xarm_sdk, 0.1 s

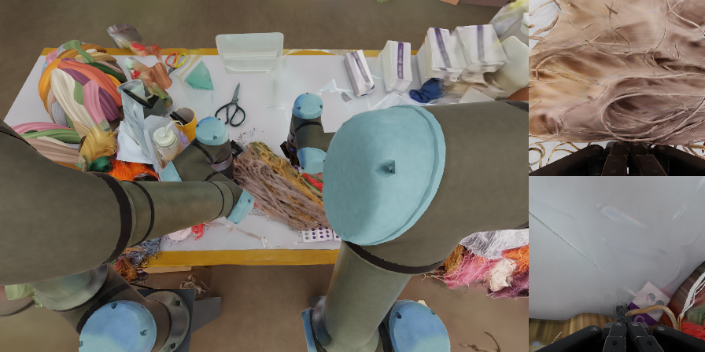R 496 -103 25, 0 0 -100, -66 -75 0, 0. L 421 136 24, -1 0 -100, -74 -67 0, 0. Camera 78 7 813, 42 0 -91, 0 -100 0
right.set_servo_cartesian([496.0, -103.3, 24.8, 179.9, 0.2, -41.6])
right.set_gripper_position(0)
left.set_servo_cartesian([421.1, 135.6, 23.8, 179.8, 0.2, -48.0])
left.set_gripper_position(0)

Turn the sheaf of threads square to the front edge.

right.set_servo_cartesian([505.2, -111.4, 47.5, 179.9, 0.2, -41.6])
right.set_gripper_position(390)
left.set_servo_cartesian([412.8, 144.7, 46.0, 179.8, 0.3, -48.0])
left.set_gripper_position(392)
